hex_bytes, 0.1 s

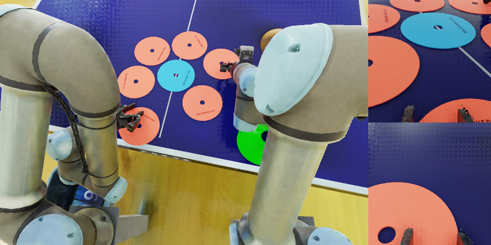R 189 743 547, 3 69 72, 100 3 -7, 45. L -196 745 351, 53 58 62, 78 -4 -62, 45. Camera 756, -2 93 37, 100 2 0

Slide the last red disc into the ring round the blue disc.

83A7FB7FC81C80A7E57CC8108167CA7E67FA8257BE
